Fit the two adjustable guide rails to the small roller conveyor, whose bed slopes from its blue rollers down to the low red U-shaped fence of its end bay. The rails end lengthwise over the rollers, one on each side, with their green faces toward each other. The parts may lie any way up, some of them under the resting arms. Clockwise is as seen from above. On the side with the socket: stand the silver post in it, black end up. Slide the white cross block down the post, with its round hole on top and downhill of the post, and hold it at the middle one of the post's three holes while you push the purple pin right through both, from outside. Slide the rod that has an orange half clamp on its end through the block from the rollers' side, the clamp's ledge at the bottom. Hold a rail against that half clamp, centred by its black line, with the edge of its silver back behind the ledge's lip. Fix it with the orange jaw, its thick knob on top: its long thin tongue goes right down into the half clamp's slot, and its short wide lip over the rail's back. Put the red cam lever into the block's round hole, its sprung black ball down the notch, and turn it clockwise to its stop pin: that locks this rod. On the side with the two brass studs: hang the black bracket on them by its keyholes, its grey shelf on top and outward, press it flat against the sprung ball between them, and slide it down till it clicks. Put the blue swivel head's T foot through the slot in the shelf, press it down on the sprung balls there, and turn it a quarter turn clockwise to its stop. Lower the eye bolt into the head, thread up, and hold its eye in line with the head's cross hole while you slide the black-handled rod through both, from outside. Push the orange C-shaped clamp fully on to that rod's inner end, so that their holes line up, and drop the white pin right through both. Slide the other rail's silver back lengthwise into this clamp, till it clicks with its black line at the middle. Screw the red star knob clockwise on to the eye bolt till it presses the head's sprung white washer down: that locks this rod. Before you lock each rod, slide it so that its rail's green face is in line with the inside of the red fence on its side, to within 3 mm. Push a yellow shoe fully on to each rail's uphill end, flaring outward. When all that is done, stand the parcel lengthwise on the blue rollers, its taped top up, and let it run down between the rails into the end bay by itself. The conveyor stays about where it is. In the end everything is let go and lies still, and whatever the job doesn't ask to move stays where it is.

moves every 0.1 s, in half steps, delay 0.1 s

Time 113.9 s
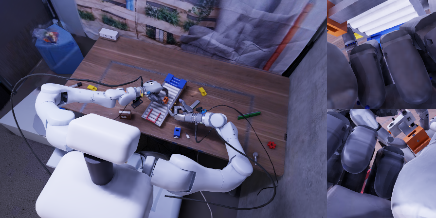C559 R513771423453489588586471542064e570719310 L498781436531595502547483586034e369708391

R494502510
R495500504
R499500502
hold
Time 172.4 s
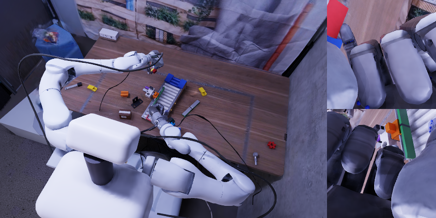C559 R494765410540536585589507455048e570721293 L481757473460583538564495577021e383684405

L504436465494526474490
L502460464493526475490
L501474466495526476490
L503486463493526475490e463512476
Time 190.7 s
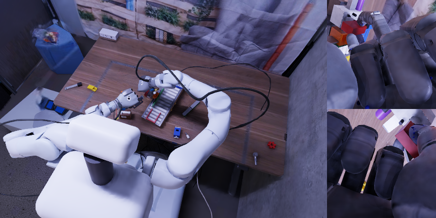C559 R472773442516591537588503453011e551682358 L456771426495572569570453554064e343720338

R503516502
R502510501
R502508501
R499510502
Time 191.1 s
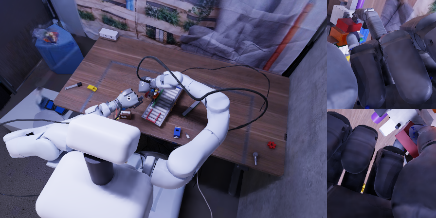C559 R472775443516592537588503453011e550683359 L456771426495572569570453554064e343720338

R500510500
R500506500
R502504501
R502504501
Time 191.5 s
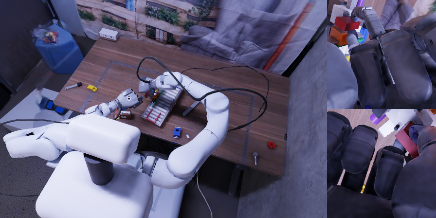C559 R472776443516592537588503453011e550684359 L456771426495572569570453554064e343720338

R502504501
R503504499
R503504499
R503504499
R503504499
R503504499
R503504499
R503504499
R503504499
R502504501
R502504501
R503504499 L482498495
R503504499 L466496492
R503504499 L451496493
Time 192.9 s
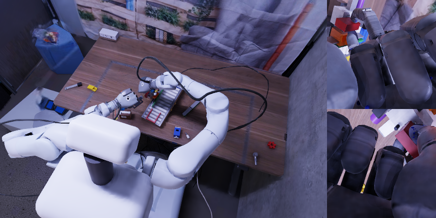C559 R472776443516592537588504453011e550684359 L454770426495572569570453554064e342718337

R503504499 L447498495
R503504499 L457500499
R503504499 L467504506501500503485
R503504499 L473504515500500500485
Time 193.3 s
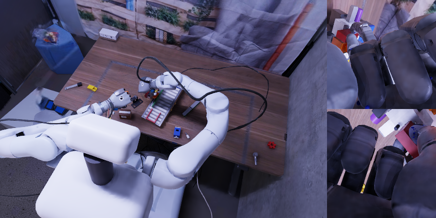C559 R472776443516592537588504453011e550684359 L446770426495572569570453554064e338710334

R503504499 L478504518500500500494e499500493
R503504499 L482502515e500504491
R503504499 L486500513
R503504499 L489500512
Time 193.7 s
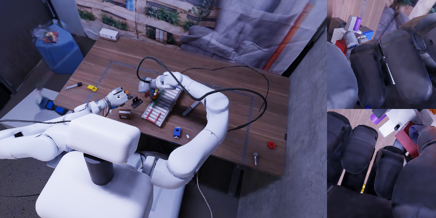C559 R472776443516592537588504453011e550684359 L442770428495572569570453554051e337709333

R503504499 L490502510
R503504499 L490500510
R503504499 L490500510
R503504499 L494500506
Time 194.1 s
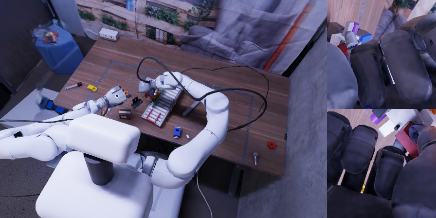C559 R472776443516592537588504453011e550684359 L440771431495572569570453554051e337709333

R503504499
R503504499
R503504499
R503504499
R503504499
R503504499
R503504499
R503504499
R503504499
R503504499
R503504499
R503504499
R500504500502516501493
R497504501502530504493
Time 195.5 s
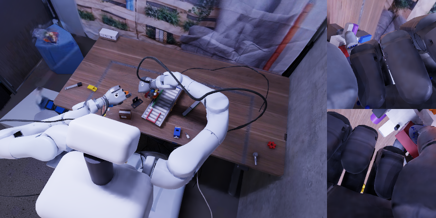C559 R472776443516592537587504452011e550685359 L439771431495572569570453554051e337709333

R497504501501534505493
R497504501501536505493
R498504499501536505493
R500504500501536505493
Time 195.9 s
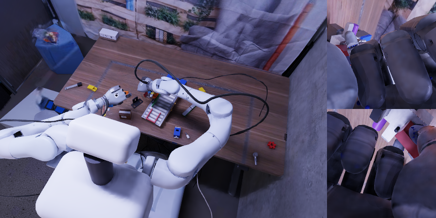C559 R471776443522592533573507432011e554689355 L439771431495572569570453554051e337709333

R500504500501536505493
R500504500501536505493
R500504500501536505493
R500504500501536505493
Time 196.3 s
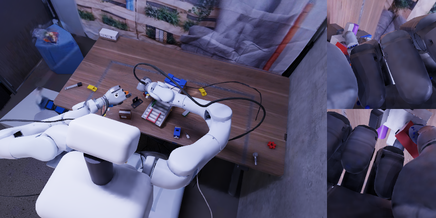C559 R471776444527592528554510416011e554695354 L439771431495572569570453554051e337709333

R500504500501536505493
R500504500501536505493
R500504500501536505493
R500504500501536505493
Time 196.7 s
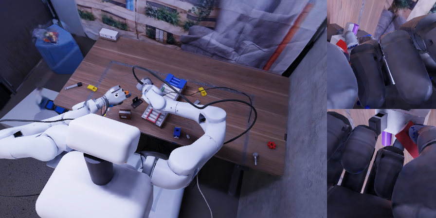C559 R471776444530593523530513406011e549701355 L439771431495572569570453554051e337709333

R500504500500536504493
R500504500500534504493
R500504500501520503493e472522505
R500504500500506500493e489514499
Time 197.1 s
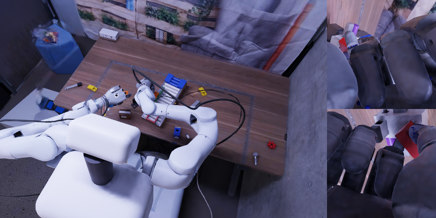C559 R471776444532593517507515401011e542705357 L439771431495572569570453554051e337709333

R500504500
R500504500
R503504499
R503504499
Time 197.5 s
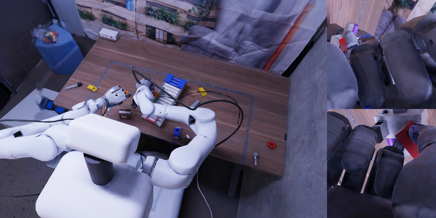C559 R471776444532593516506515401011e541707357 L439771431495572569570453554051e337709333

R501504498
R501504498
R503504499
R503504499
R503504499
R501504498
R501504498
R503504499500500500518
R503504499500500500518
R503504499498500499512
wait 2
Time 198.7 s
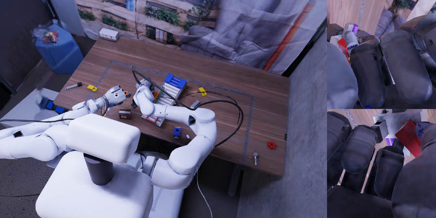C559 R471776444532593517506515401023e541707357 L439771431495572569570453554051e337709333

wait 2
R500498500
R498494499
R497486498
R493478496
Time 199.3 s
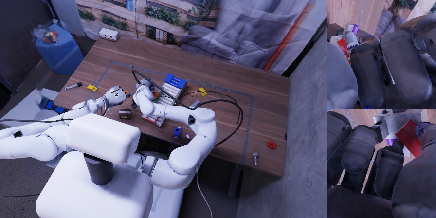C559 R471776444533593515506514401023e540706358 L439771431495572569570453554051e337709333

R486468497
R485464498
R487472502
R492484502
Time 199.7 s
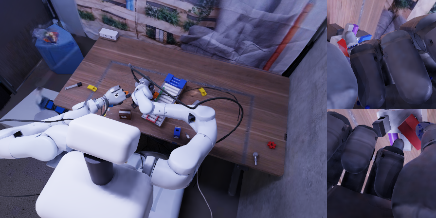C559 R470772443533593515505514401023e540704358 L439771431495572569570453554051e337709333

R495494501
R495494501
R495494501
R495494501
R495494501
R497496501
hold
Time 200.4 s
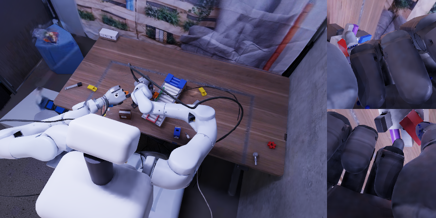C559 R469771443532593515506514401023e540704359 L439771431495572569570453554051e337709333

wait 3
L487500511
L473500524
L457500540
L451500546
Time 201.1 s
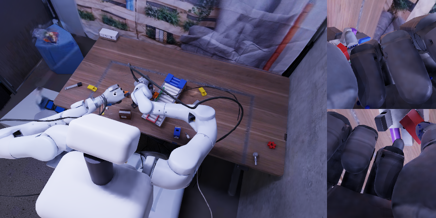C559 R469770443532593516506515401023e540704359 L436771434495572569570453554051e336708334

L443500551
L441500554e501502505
L452500544e503506502
L453494547
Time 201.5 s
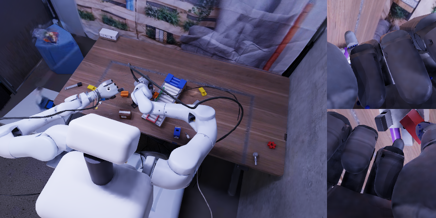C559 R469770443532593516506515401023e540704359 L426771443495572569570454554051e336706336

L454494548
L455496546
L474496529
L478498522e503512502
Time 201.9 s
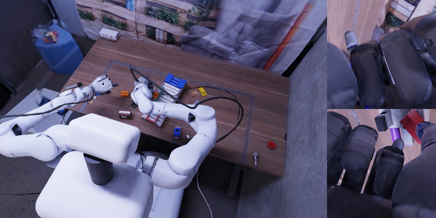C559 R469770443532593516506515401023e540704359 L418771451495572569570453554050e336706338

L479498520e504514500
L477496524
L483494522
L486496517
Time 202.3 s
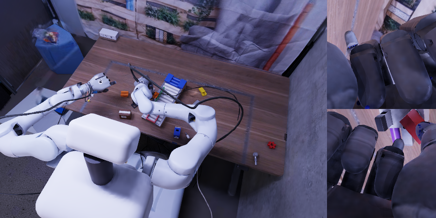C559 R469770443532593516506515401023e540704359 L414771454495572569570453554050e337707339

L488498514
L489500512
L490500510e504512500
L490500510e504512500
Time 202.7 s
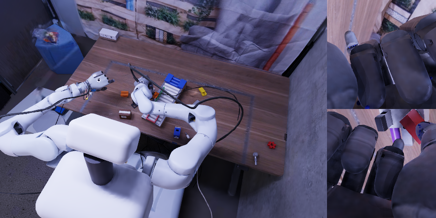C559 R469770443532593516506515401023e540704359 L411771457495572569570453554050e337707340

L492498509
L496496507
hold
hold
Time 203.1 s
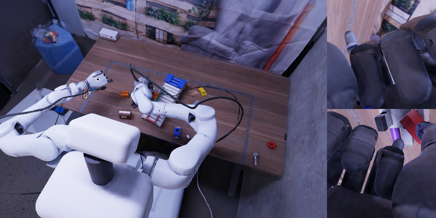C559 R469770443532593516506515401023e541704358 L410771458495572569570453554050e338708340

hold
R498482499500498509500
R496464500498498515500
R497468501499496522500
R493480501499494530500
R499506497496498523505
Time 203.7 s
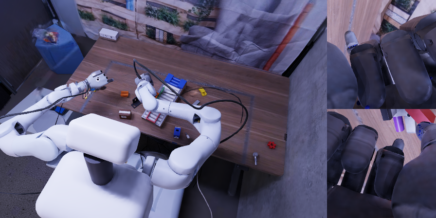C559 R468765444520597516507515401023e545704356 L410771458495572569570453554050e338708340

R499518497498500512505
R496522495498498508500
R500524496498498508500
R501520498499500506500
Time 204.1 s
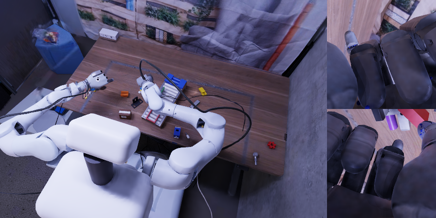C559 R468767443510598516507515401026e549708351 L410771458495572569570453554050e338708340

R501520498499500506500
R499520497499498506500
R503516499
R501510498
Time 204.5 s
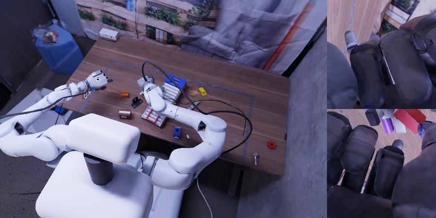C559 R467770443506599516507516401027e551710349 L410771458495572569570453554050e338708340

hold
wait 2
R500512500
R500520500498496499500
R501522498
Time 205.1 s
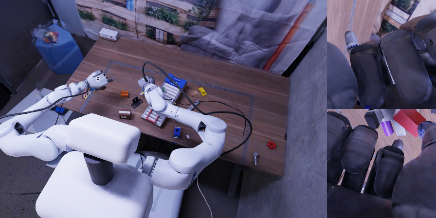C559 R468772444506599516507515401027e551711349 L410771458495572569570453554050e338708340

R503520499
R503520499500498500500
R501520498
R504518498
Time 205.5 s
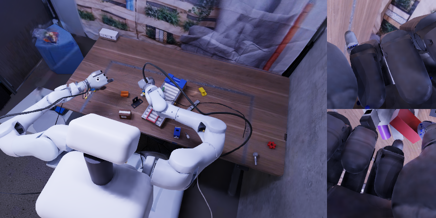C559 R468774444505599516509516402027e550712348 L410771458495572569570453554050e338708340

R504514498498498499500
R502512497
R504508498
R501506498
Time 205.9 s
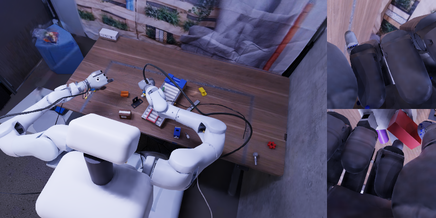C559 R468776444505599516510515402027e551712348 L410771458495572569570453554050e338708340

R501506498500500500472
R499504497500498500472
R500504496498498499492
R502504497498500499492
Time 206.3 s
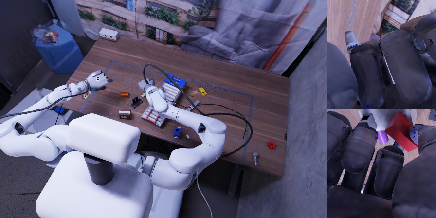C559 R468776444505599516510516402011e550712348 L410771458495572569570453554050e338708340

R501504498498500499492
R501504498
R501504498
R502504497
R502504497
R501504498
R501504498
R502504497
R502504497
R502504497
R501504498
R501504498
R499504497
R501504498
R501502503497514501492
R501500507494528503492
R499502506495532504492
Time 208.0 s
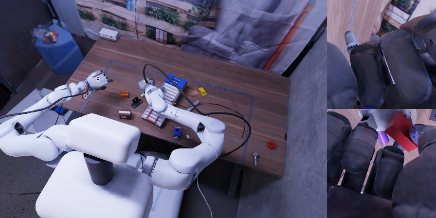C559 R468776445506599514504514401011e548713349 L410771458495572569570453554050e338708340

R500502504500532504492
R501504503502532504492
R501504503502532504492
R500504504501532503492
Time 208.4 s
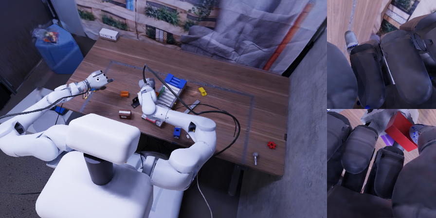C559 R468776446506599513481514403011e540716352 L410771458495572569570453554050e338708340

R500504504501532503492
R499504502501520503492
R500504500500506500492e487512495
Re498512492
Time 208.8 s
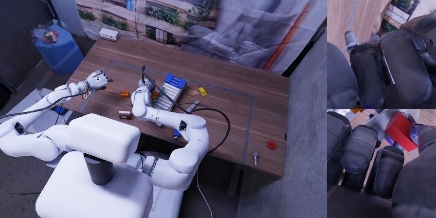C559 R468776447506599513465514408011e531718355 L410771458495572569570453554050e338708340

R501504498
hold
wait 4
R501502498500500500517
R501502498500500500517
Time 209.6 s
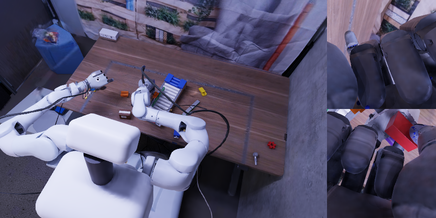C559 R468776447506599513465514408011e531719354 L410771458495572569570453554050e338708340

R501502498500500500511
hold
hold
hold
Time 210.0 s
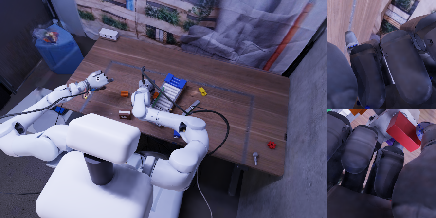C559 R468777446506599513464514408023e531719354 L410771458495572569570453554050e338708340

hold
R499494502
R499490502
R500482500
R498476499e499504497
R498470499e499506497
R496472495
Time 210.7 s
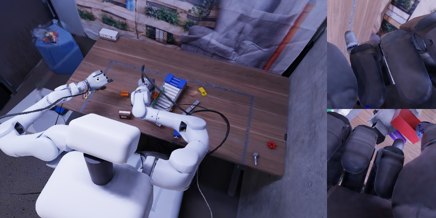C559 R468773446507599513465515408023e532719354 L410771458495572569570453554050e338708340

R497480498
R501486503
R502496501
hold
